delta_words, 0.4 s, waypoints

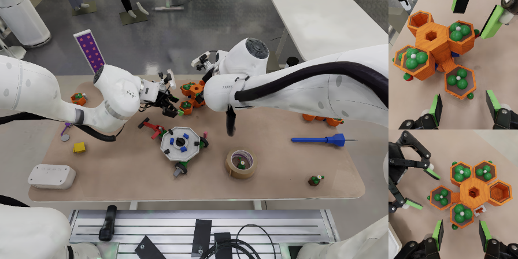R 26 610 574, -37 86 34, 68 1 74, 60. L -77 667 568, 67 71 22, 30 0 -95, 72. Camera 721, -2 83 56, 100 2 0

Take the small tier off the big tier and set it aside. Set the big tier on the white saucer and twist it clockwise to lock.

R left 10 down 22 away 11 tipaway 0 open 1 L right 17 down 19 away 8 tipaway 0 open 1
